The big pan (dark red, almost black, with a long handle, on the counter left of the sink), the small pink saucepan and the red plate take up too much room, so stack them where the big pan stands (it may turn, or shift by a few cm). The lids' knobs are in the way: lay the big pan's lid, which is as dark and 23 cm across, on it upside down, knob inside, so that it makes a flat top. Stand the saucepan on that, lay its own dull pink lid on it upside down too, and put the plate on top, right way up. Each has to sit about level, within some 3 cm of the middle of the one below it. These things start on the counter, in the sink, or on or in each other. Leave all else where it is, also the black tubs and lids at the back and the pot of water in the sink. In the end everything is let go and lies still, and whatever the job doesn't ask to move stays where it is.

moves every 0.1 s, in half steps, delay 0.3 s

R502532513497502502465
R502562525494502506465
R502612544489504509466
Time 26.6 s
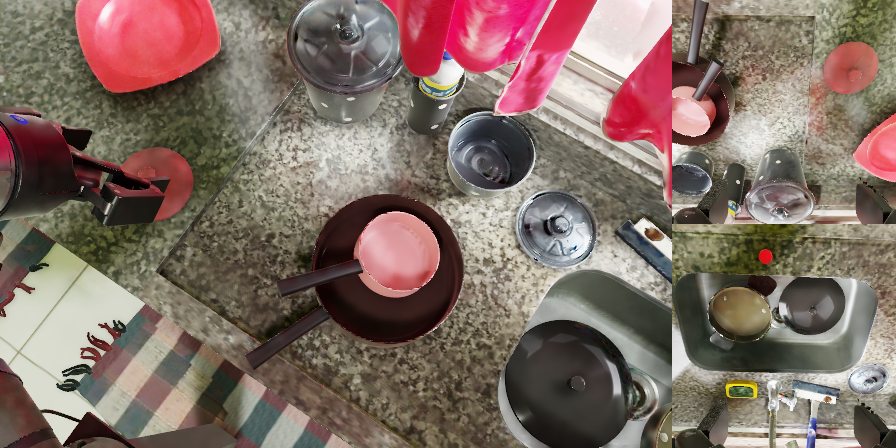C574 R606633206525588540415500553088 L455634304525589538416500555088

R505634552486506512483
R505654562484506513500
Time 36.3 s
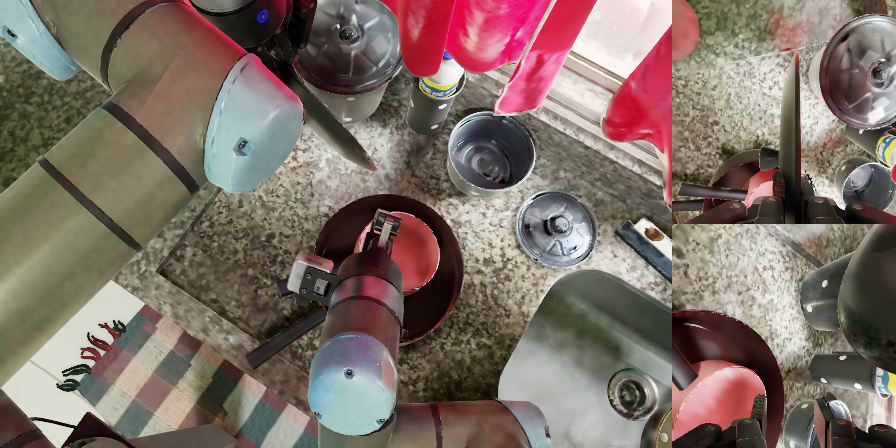C574 R519693303511578562528438573037 L488651336521598503576482562013

R522554457431502526500 L442536485512582478490
R516540466447502521500 L445536481512582478490
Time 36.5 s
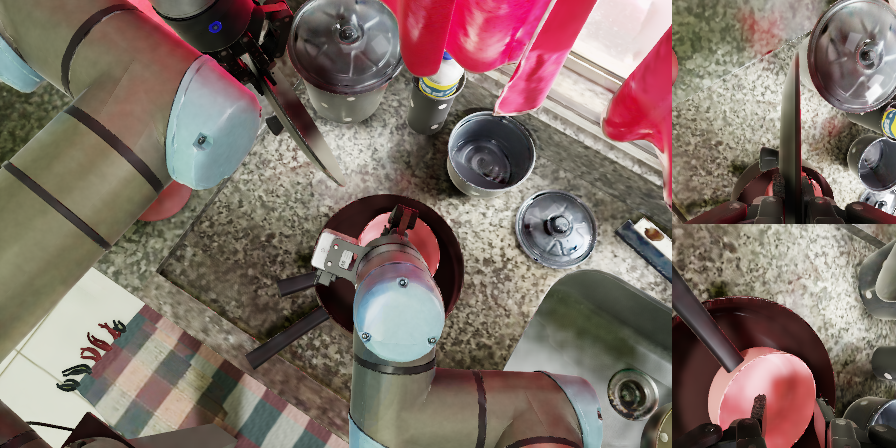C574 R522700299502593537534465587037 L482653336527596501588475539013

R507520481473500510500 L455532482510568482490
R504510492489500505500 L465528483507554486490
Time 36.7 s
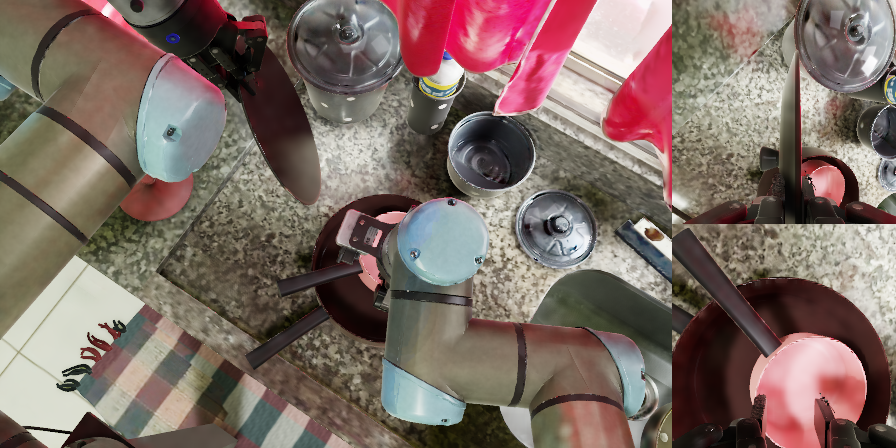C574 R524705294493599511538492592037 L477656335533594497594468514013

L483518489503526493490
L491510494501510497490
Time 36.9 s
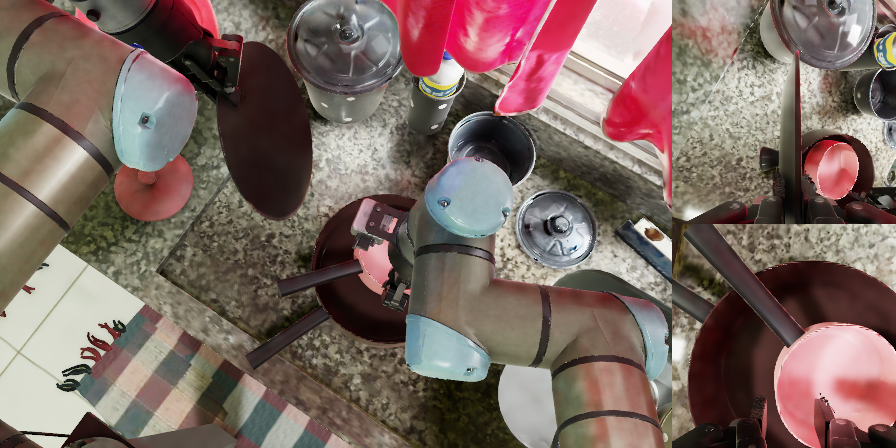C574 R525709291487599496538508592037 L472659333538592492592461489013

hold
hold
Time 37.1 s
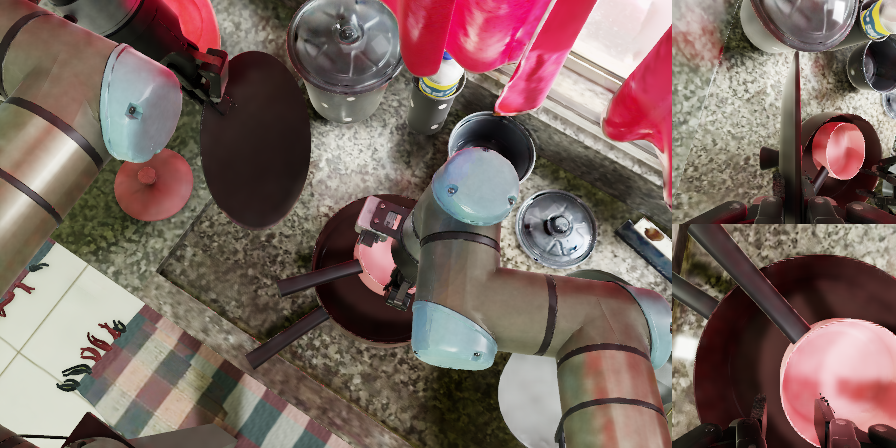C574 R526709291486599494538511592037 L469662332540591488587458474013

hold
hold
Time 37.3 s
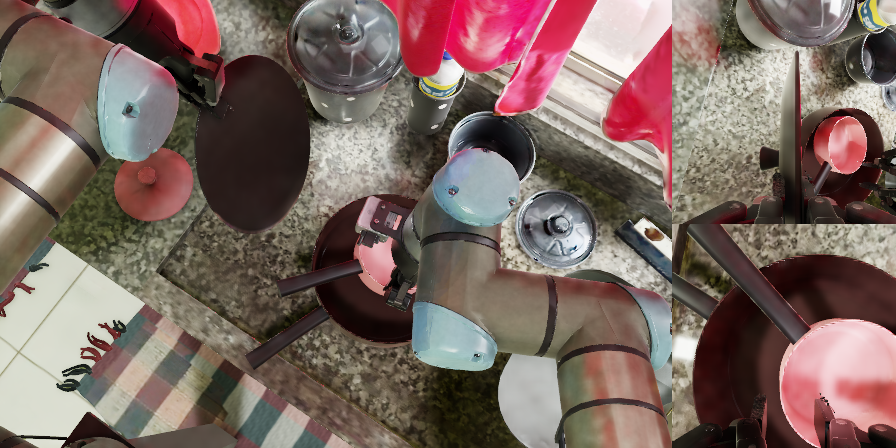C574 R526709291486599494538511592037 L469662332540591487586458472013

R491522494499500503500
R482546490499500506500
R478564488499500506493
R482568490499500503493
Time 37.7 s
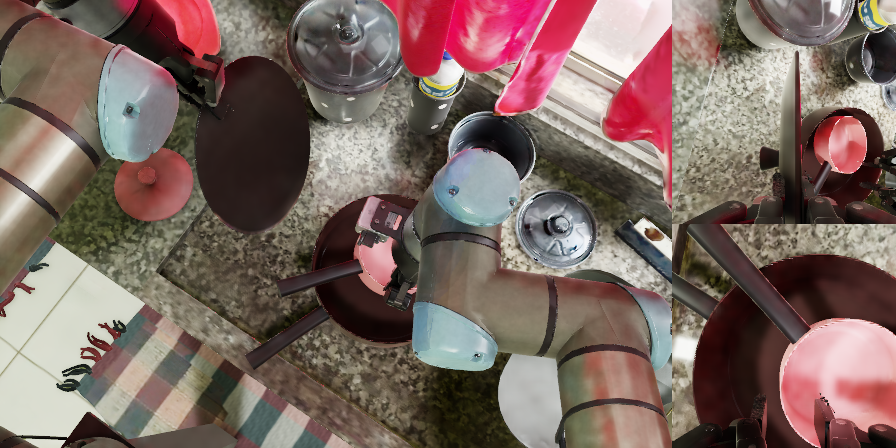C574 R526710291486599494538511592037 L469662332540591487586458472013

R487554494498500501494
R491540497
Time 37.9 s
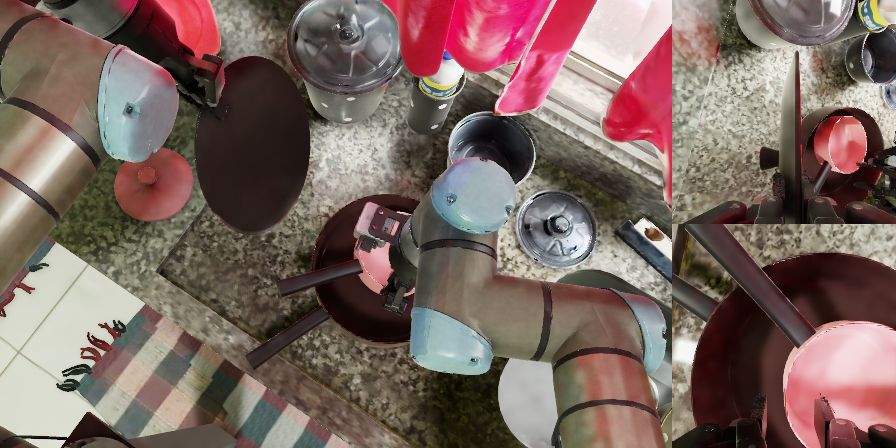C574 R524714290484598494537512592037 L469662331540591487586458473013

R494518499500500500470
R497508499500500500470
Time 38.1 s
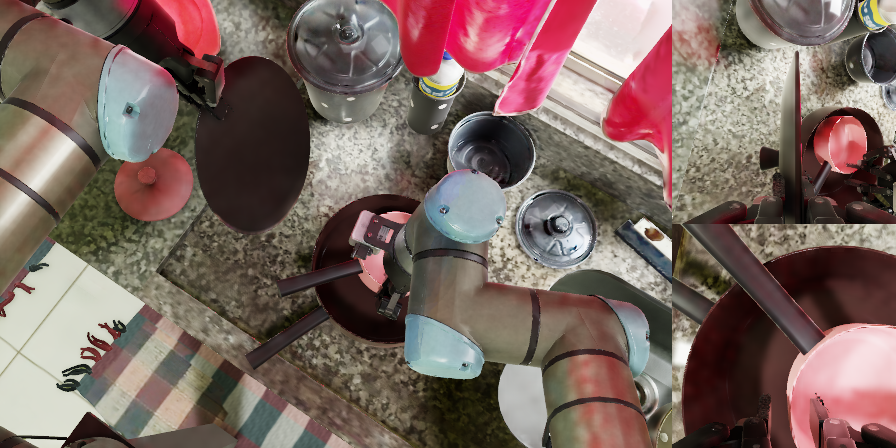C574 R523720289483598494537512592030 L469662331540591487586458473013

R499502498500500500472
R500498500500500500488
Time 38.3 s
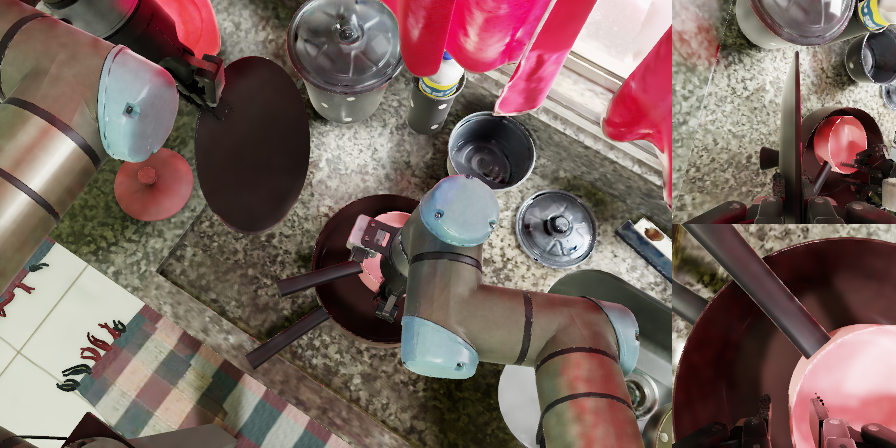C574 R522723289483598493537513592029 L469662331540591487586458473013

R500500500500500500494
R500500500500500500494
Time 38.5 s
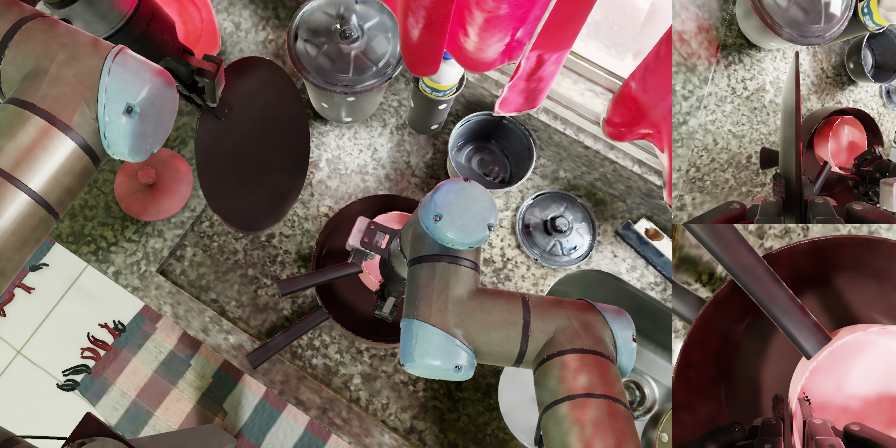C574 R522723289483598493537513592010 L469662331540591487586458473013

R500500500500500500494
hold
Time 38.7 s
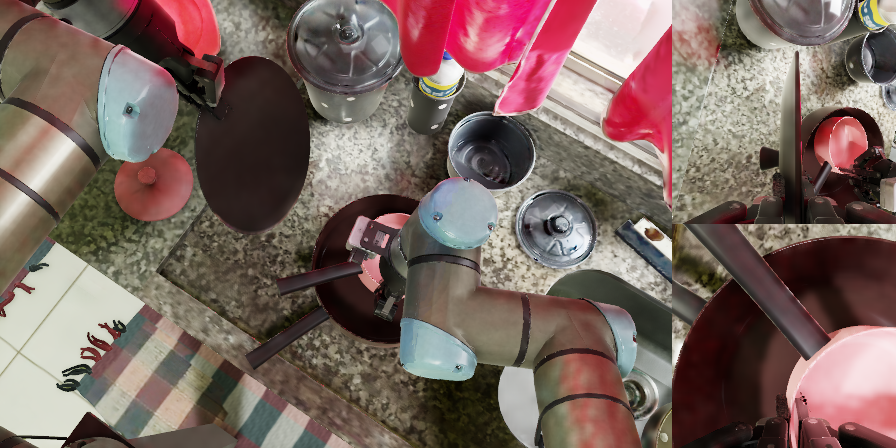C574 R522723289483598494537513592007 L469662331540591487586458473013

R500472500502496496494
R500442500504492495494
R502394499508488490494
R504368502511486488494
